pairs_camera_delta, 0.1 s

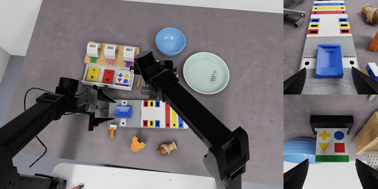R 45 -131 747, 4 -45 89, -100 -5 2, 68. L -114 61 713, 86 17 49, -2 95 -30, 64. Camera 763, 0 -31 -95

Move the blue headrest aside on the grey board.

R: position x=+0 y=+0 z=+0 rotation rx=+0.0 ry=+0.0 rz=+0.0 grip=+1 | L: position x=+2 y=+1 z=+0 rotation rx=-0.4 ry=+0.5 rz=+0.1 grip=-1
